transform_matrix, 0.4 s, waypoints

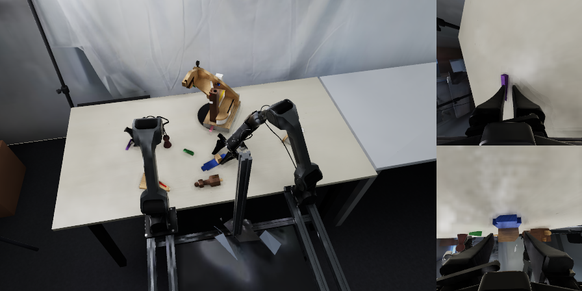R 257 8 29, -29 74 -61, -93 -37 0, 59. L 424 390 18, 35 59 -73, -28 -68 -68, 11. Camera -560 166 1146, 62 -12 -78, -18 -98 0
right matrix: 0.221 -0.930 -0.294 0.257 -0.565 -0.368 0.738 0.008 -0.795 0.003 -0.607 0.029; gripper: 0.059
left matrix: 0.895 -0.279 0.348 0.424 -0.441 -0.680 0.586 0.390 0.073 -0.678 -0.731 0.018; gripper: 0.011

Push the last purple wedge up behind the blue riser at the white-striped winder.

right matrix: 0.220 -0.930 -0.294 0.257 -0.565 -0.368 0.738 0.008 -0.795 0.004 -0.607 0.029
left matrix: 0.892 -0.271 0.362 0.426 -0.444 -0.674 0.590 0.390 0.083 -0.687 -0.721 0.026
